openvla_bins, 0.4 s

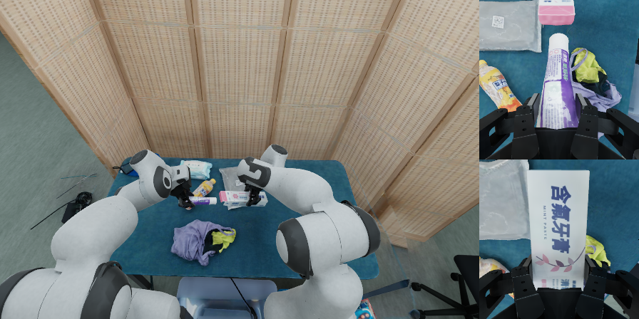R 36 180 1121, -35 67 65, 22 74 -64, 55. L -208 172 1025, 37 55 75, 21 73 -65, 43. Camera 1146, 1 -66 -75

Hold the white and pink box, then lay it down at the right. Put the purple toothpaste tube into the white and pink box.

128 128 128 128 128 128 45 160 117 126 128 127 129 10
